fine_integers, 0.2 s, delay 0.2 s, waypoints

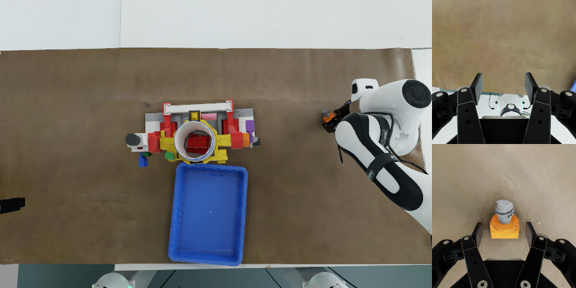R 647 -417 17, 6 8 -99, 72 -70 -2, 66. L 388 484 308, 0 1 -100, 9 -100 -1, 58. Camera 459 2 858, 12 0 -99, -1 -100 0
64705,-41734,1682,-28418,-12030,-1315,6570,38830,48414,30763,-31319,-1363,2,5847

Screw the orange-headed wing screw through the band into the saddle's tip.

64639,-41857,1606,-28487,-12123,-1406,6603,38819,48427,30764,-31237,-1232,9,5889
